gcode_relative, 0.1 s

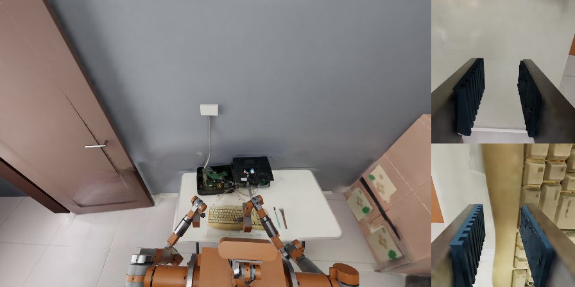R 395 -98 77, 0 -1 -100, 100 3 0, 24. L 401 229 100, 0 1 -100, -100 -8 0, 25. Camera -105 76 1374, 70 3 -71, 5 -100 0

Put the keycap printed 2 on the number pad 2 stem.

T1 G91 G1 X-10.2 Y22.6 Z-1.3 A-0.1 B-0.2 C0.5 S25.1
T2 G91 G1 X0.0 Y0.0 Z0.0 A0.0 B0.0 C0.0 S23.9
